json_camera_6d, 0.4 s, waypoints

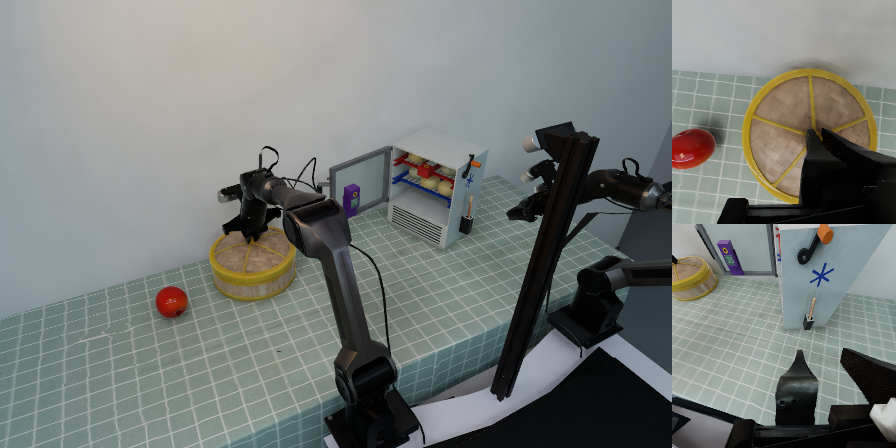R 446 -36 1160, -50 22 84, 74 -39 54, 52. L -216 30 1200, -21 54 81, 85 -30 42, 13. Camera 841, 0 -82 -58
{"right": {"position": [0.446, -0.036, 1.160], "rotation": [-0.446, -0.895, -0.028, 0.744, -0.388, 0.544], "gripper": 0.052}, "left": {"position": [-0.216, 0.030, 1.200], "rotation": [-0.473, -0.786, 0.398, 0.855, -0.299, 0.425], "gripper": 0.013}}

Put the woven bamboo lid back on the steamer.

{"right": {"position": [0.446, -0.036, 1.160], "rotation": [-0.446, -0.894, -0.031, 0.744, -0.390, 0.543], "gripper": 0.052}, "left": {"position": [-0.217, 0.032, 1.205], "rotation": [-0.470, -0.794, 0.386, 0.854, -0.298, 0.427], "gripper": 0.000}}
